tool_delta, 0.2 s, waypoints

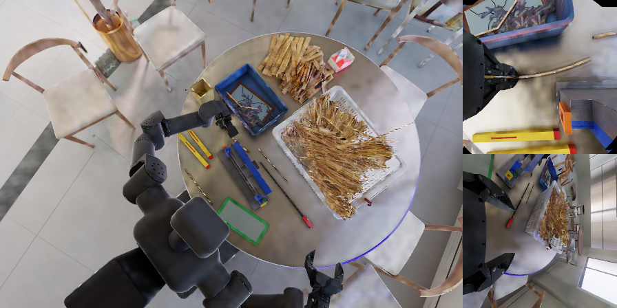R 409 1187 -191, 38 56 74, 89 0 -46, 108. L -46 1434 461, 0 100 0, -87 0 -50, 5. Camera 1450, 0 98 20, 100 0 0

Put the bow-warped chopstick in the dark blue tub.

L501500499500500500495
